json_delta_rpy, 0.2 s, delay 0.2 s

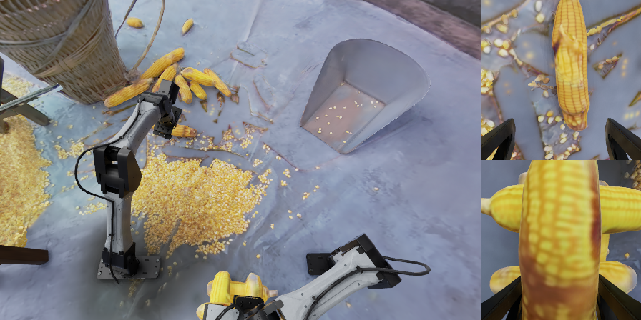R -145 -17 185, 9 20 -98, 99 -11 7, 59. L 511 253 110, 35 12 -93, 90 -33 29, 80. Camera -114 -7 930, 50 -2 -87, -2 -100 1

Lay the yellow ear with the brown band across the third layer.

{"right": {"position": {"x": -5.6, "y": 1.3, "z": -1.1}, "rotation": {"roll": 0.0, "pitch": 0.3, "yaw": 0.0}, "grip": 0.18}, "left": {"position": {"x": 4.8, "y": 2.3, "z": -1.9}, "rotation": {"roll": -0.1, "pitch": -0.3, "yaw": 0.7}, "grip": 0.83}}
